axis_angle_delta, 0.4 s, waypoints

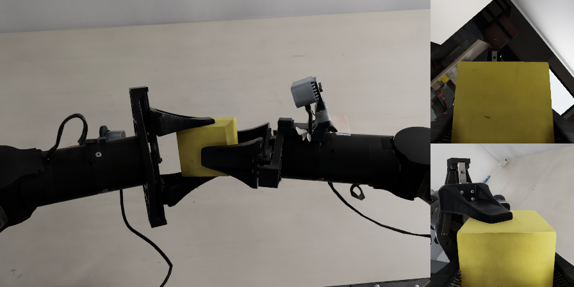R 195 -3 318, 21 96 -18, 64 -28 -72, 59. L 194 17 323, 24 -95 -20, 75 5 66, 59. Camera 5 12 705, 45 -2 -89, -5 -100 0

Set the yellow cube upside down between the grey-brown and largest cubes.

right position: 0.1 0.1 0.1; rotation: -0.01 0.94 -0.35 0.2; gripper: 1.9
left position: -0.2 -0.1 -0.1; rotation: -0.02 0.79 -0.61 0.7; gripper: 10.0
